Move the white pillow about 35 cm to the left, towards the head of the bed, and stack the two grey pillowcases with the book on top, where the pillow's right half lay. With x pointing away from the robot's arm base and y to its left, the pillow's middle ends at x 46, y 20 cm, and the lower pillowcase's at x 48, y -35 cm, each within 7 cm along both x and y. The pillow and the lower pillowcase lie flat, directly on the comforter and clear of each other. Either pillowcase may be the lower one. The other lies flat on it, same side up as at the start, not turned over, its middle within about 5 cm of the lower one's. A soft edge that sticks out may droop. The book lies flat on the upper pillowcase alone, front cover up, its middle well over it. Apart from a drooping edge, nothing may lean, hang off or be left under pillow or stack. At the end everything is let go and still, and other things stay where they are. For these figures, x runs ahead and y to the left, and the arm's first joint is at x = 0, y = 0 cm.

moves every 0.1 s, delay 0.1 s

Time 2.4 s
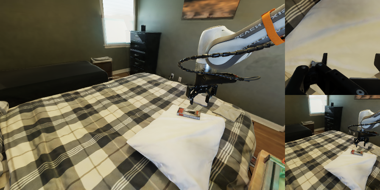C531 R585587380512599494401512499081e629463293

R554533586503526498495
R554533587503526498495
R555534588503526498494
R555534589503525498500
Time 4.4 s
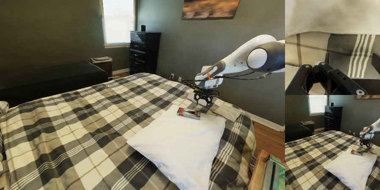C531 R639642451513599490424516563074e629516355

R498498506
R498499505
R498500504
R498500503
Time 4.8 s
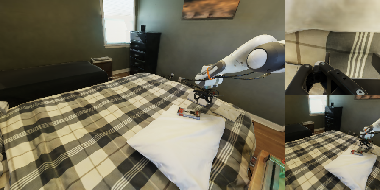C531 R639642452513599491424516564074e629516355

R497499503
R497499503
R497499503
R498499503
R498499503
R499499502
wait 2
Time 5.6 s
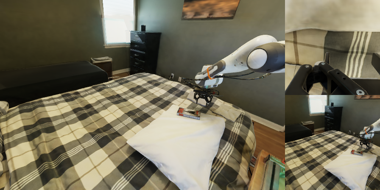C531 R639642453511599491424514564074e629516355

hold
R498500499
hold
hold
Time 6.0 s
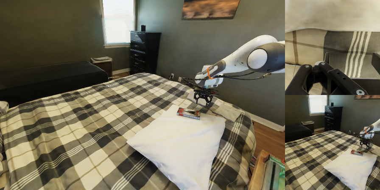C531 R639642453510599491424514563074e630516355

hold
hold
R494508506
R486516511
R486531510501500501500
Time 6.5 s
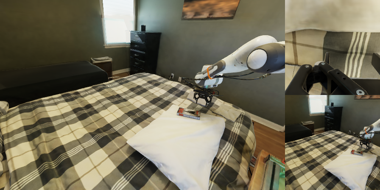C531 R638642453510599490424514563074e629518356

R489543507
R494542503
R496534503503501500500
R495524503504501500500
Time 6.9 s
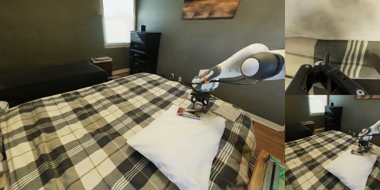C531 R635654453509599489423514562074e629525358

R491513499504501500500
R488506494504501499500
R485502487503502499500
R483500480503502499500
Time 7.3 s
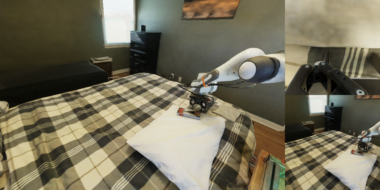C531 R632658452508599490422512562074e628527358

R480497472503503499500
R478495464502503499500
R474496455500504499500
R471497448499505499500
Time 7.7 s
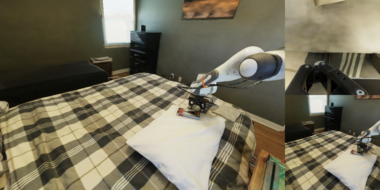C531 R630658450508599493422510562074e627524357

R470500443499506499500
R471502441498506499500
R472505438498507499500
R470508431498507499500e480465482
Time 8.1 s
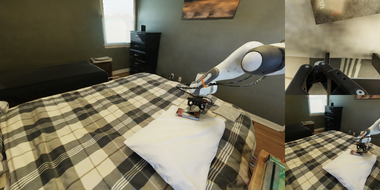C531 R625656446508599494422510562074e624518355

R470507431498507499500e480464482
R469507430498507499500e480463482
R471507432497507499500
R471510432495507500500
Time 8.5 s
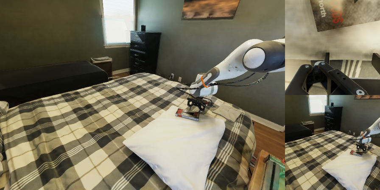C531 R623655442509600496423509564074e622515354

R473513434496507500500
R472515433497508500500
R470517430496508500500
R471519430496508500500e484480486
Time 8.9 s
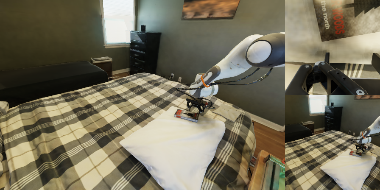C531 R619653437509600495424509565074e620509351

R471518430497507500500e483480486
R473519433495507500500
R471522429495507501500e485485488
R472522429495507500500e484485488
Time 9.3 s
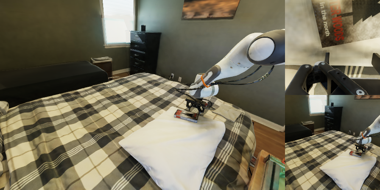C531 R617652434508600497425508565074e619508350

R471523426495507500500e483484487
R475522432495507500500e486487489
R473526426494508500500e484487489
R471526425495507499500e483486488
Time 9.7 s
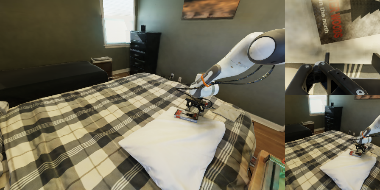C531 R617652434508600497425508566074e619507350

R473524430494507500500e484488489
R474523430495507499500e484487489
R476524433494507500500e486490490
R477524433494507499500
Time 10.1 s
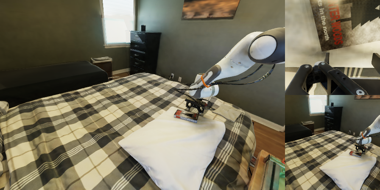C531 R616651433508600498425507566074e618506349

R478525434494507500500e487491491
R478525434494507499500
R479526435494507500500e488492492
R480525436494506499500
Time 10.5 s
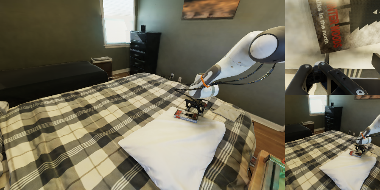C531 R615651432508600498425507566074e618506349

R500500500500500500500
R500500500
hold
hold
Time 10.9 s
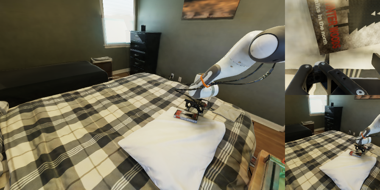C531 R614651432508600498425507566074e617505349

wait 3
R504500502
R508499506
R518498517
R526496526
R534497527499501500492
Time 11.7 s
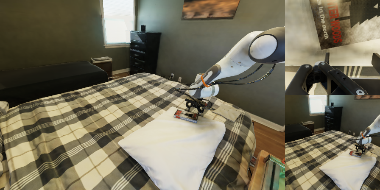C531 R617651434507600498425507566074e619506349

R538498523498502500492
R541503505497505499483
R541507489496507499489
R539510477495509499480
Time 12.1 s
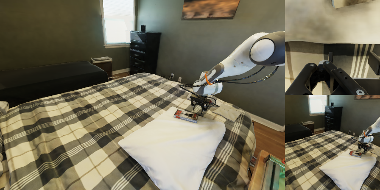C531 R629650439508600496428508569059e624509352

R538511470495510498489
R527510475496507499491
R516509482498505499500
R505508489499503499500
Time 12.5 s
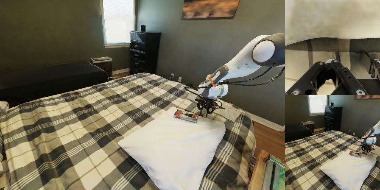C531 R640655432508599490433513573044e628510353

R501508494
R499507496
R499506498
R499503500
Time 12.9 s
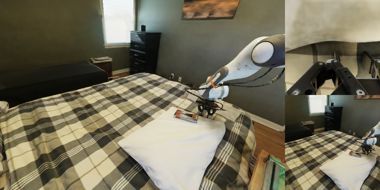C531 R640657430508599488434514574044e628510353

R499501501
R499500502
R499500502
R499500502
R499500502
R499500502
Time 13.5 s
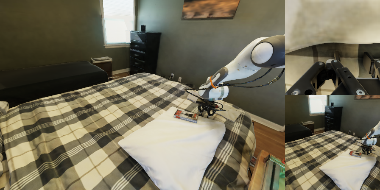C531 R640657430507599488434514574044e628511353

R499500502
hold
hold
R503500499
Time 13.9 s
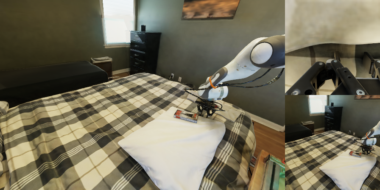C531 R639657431507599489434513574044e628511353

R503500499
R503500499
hold
hold
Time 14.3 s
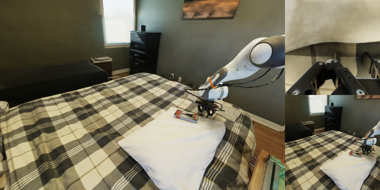C531 R640657431508599489435513574044e627511353

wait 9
R495498494
R489498489
R483498483
R478498478498500499500
